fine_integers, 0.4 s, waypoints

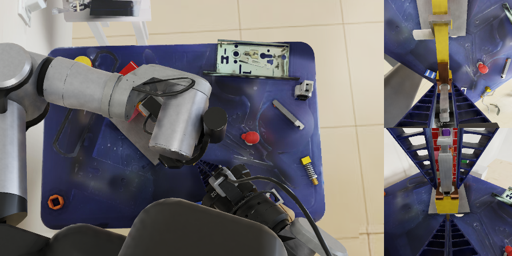R 254 18 127, 44 81 -40, 88 -48 -1, 5. L 267 39 191, -2 -2 -100, 87 -50 0, 26. Camera 138 -1 1166, 18 5 -98, 28 -96 0
25447,1792,12686,-19247,-11357,-12582,497,26665,3873,19090,27066,15729,-376,2586

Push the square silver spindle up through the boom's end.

25491,1840,12404,-19094,-11243,-12776,0,26645,3811,18917,27104,15830,-111,0
